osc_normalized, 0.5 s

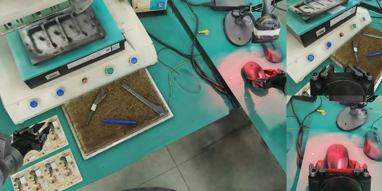R 540 -424 54, 59 26 -76, 41 -91 0, 71. L 340 321 143, 65 -24 -72, -35 -94 -1, 23. Camera 88 16 1037, 36 -1 -93, -3 -100 0

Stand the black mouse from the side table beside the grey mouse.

[-0.002, -0.021, -0.057, 0.000, 0.000, 0.000, 0.30, 0.000, 0.000, 0.000, 0.000, 0.000, 0.000, 0.55]
